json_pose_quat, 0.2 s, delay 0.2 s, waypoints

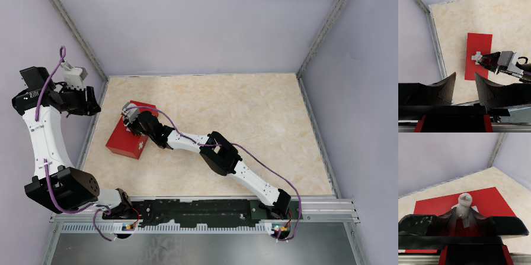R 368 332 103, 49 86 -15, 87 -50 0, 26. L 337 407 269, 69 -14 -71, -19 -98 1, 49. Camera -107 -19 862, 48 3 -88, 0 -100 -3
{"right": {"position": [0.368, 0.332, 0.103], "rotation": [0.325, -0.657, -0.380, -0.564], "gripper": 0.026}, "left": {"position": [0.337, 0.407, 0.269], "rotation": [0.039, 0.920, -0.087, 0.380], "gripper": 0.049}}

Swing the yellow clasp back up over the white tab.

{"right": {"position": [0.367, 0.329, 0.092], "rotation": [0.323, -0.661, -0.376, -0.563], "gripper": 0.070}, "left": {"rotation": [0.038, 0.920, -0.088, 0.380], "gripper": 0.050}}
